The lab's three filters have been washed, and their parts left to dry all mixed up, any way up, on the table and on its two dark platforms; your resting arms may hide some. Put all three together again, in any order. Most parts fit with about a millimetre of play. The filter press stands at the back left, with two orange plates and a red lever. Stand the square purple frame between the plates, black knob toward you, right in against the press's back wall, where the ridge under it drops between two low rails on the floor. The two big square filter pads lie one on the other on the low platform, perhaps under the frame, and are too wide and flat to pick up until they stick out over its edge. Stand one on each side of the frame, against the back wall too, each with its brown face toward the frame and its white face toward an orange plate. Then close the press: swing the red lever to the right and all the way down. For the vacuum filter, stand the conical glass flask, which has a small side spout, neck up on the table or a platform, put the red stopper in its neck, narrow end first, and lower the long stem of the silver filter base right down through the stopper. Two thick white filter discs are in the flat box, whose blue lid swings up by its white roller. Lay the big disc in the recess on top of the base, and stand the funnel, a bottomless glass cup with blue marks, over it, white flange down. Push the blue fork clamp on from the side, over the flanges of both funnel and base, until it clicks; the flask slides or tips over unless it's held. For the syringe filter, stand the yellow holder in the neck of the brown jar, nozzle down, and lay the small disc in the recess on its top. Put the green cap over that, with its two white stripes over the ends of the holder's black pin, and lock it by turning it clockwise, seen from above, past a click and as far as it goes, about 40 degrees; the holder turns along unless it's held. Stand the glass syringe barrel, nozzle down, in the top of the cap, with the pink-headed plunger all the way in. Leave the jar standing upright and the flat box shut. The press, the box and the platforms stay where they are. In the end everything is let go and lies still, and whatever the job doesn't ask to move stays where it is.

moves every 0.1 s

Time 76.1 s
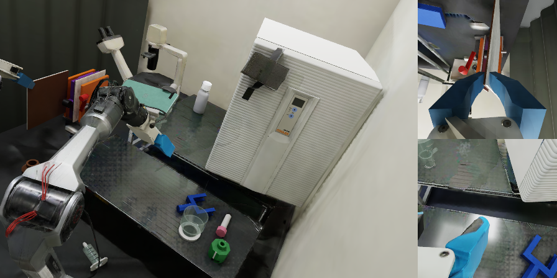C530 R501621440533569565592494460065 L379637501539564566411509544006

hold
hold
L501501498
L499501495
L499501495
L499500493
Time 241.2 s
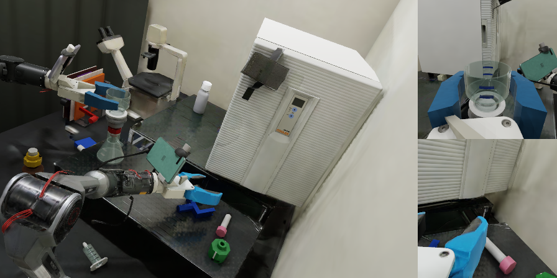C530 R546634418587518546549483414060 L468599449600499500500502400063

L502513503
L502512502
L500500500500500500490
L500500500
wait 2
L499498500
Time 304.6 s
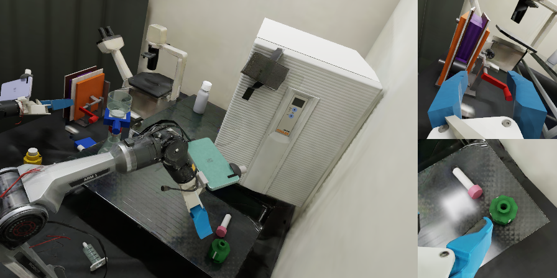C530 R542637388547584527539507408074 L402655520546514588581452465059

R537510439490532504500 L479517518493492498500
R533510461493521502500 L488514511495495499500
R531511480495512501500 L494511507496497500500
R522507492497505500500 L498510504497499500500
R515502497499502498500 L500508503
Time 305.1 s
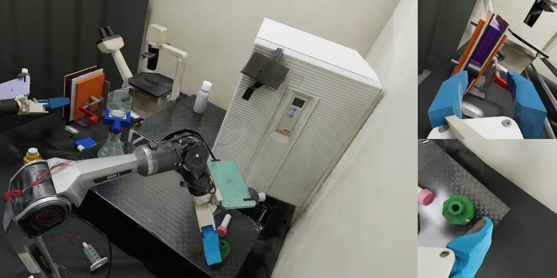C530 R551642377546588509518501402074 L397657523541516590582450472059

R511497497499501497500 L500508502
R510496498499501497500 L501507502
R509497497 L501506501
R509497497 L501504501
R508497498 L501503500
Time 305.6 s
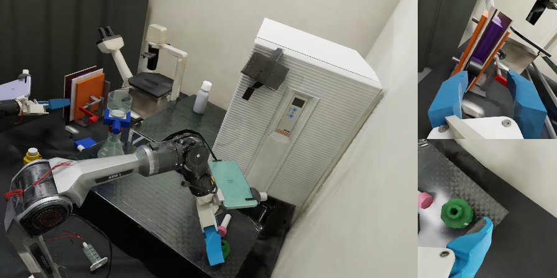C530 R553641376548587509518500402074 L397659523541518590582450473059

R505498499
R503499499
hold
hold
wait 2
R504506501
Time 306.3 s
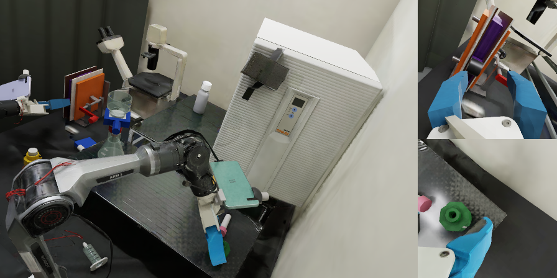C530 R554641376549587508517500401074 L397659523541518590582449473059

R509513502
R511517502
R509519501500501501500
R505517500
R503514500
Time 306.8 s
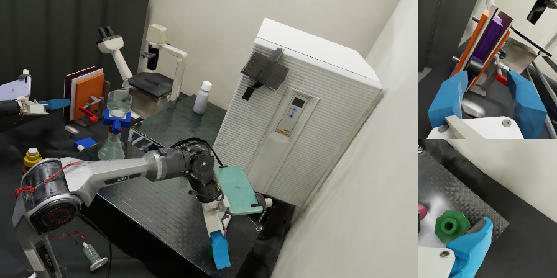C530 R559645377550586509516501401074 L397659523541518590582449473059

R500510499
R499507499
R498506498499500501494
R497505498499500501494
R497505498
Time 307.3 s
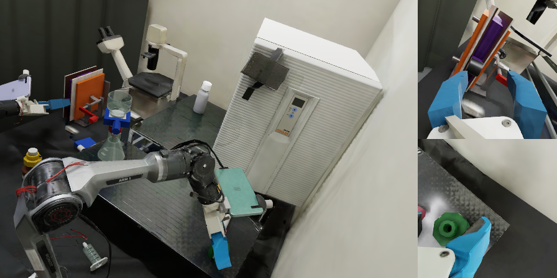C530 R559646377550586509516501401069 L397659523541518590582449473059

R497505499
R497504499
R498502500
R499501500500500500460
R499500500500500500460
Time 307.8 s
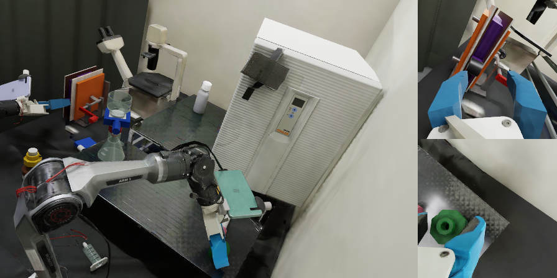C530 R559648377549587508516500401049 L397659523541518590582449473059

R499500501500500500460
R499500501500500500460
R500499500500500500460
R500500500500500500460
R499490500 L491501499490495496500
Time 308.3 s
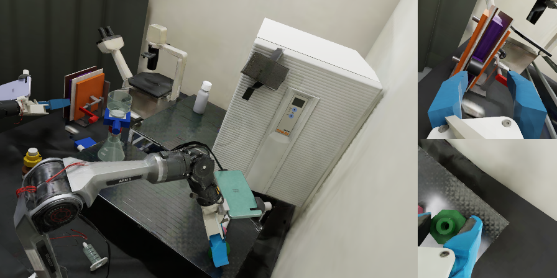C530 R559648377549587508515500401044 L397660523540519589582449474059

R499480500 L482502498481491491500
R497467514500493498490 L475502486469486484500
R494460529500486496490 L474498475463483478500
R487458548501478494490 L480499455460484474500
R483459559501474493490 L488500441458486472500
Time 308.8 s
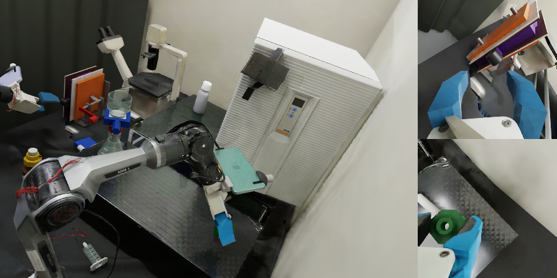C530 R557634387553583516530499405044 L388660515531548582569429516059

R478460564502472492490 L496501428459488472505
R476459565503472491490 L503500421460490472505
R473459563503473491490 L508501418463491473505
R472457563504473491490 L511501417464492473500
R470457562505474490490 L510509419465489472500
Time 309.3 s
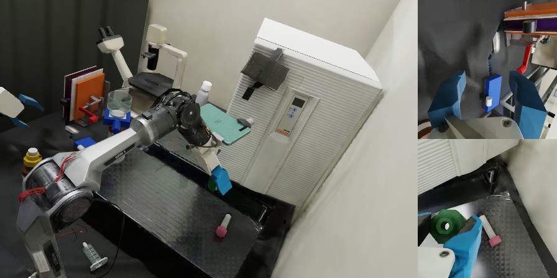C530 R547617413553575540564496423044 L388660485542571556535430562066

R468457560506475490490 L508519419464486470500
R465456559507476491490 L508533424463483469500
R464453559508476490490 L509539431463480468500
R461452558509476490490 L519530436464482466500
R458452556509476490490 L529517438465484463500
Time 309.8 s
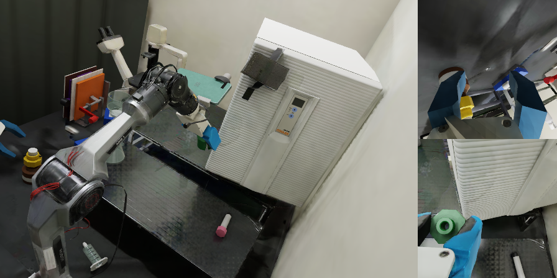C530 R532601436544565562585492448044 L389674458560572535488465593066

R454453554509476490490 L536497448471489463500
R451454552509477491490 L540482456477493464500
R447458549509477491490 L536480472486496472500
R443461546509476492490 L531483484492498480500
R438467542508476492490 L521488492497500488500
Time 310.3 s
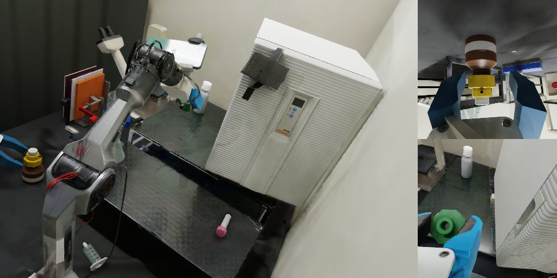C530 R512585457528552580596485476044 L400673446579554528469497595066

R434469541508475492490 L513492494498501493500
R431475537507475493490 L508495495499502496500
R428480534506475493490 L506497494499502497500
R425491529504476494490 L506497494499502497500
R424500525502476495490 L506496494499502497500
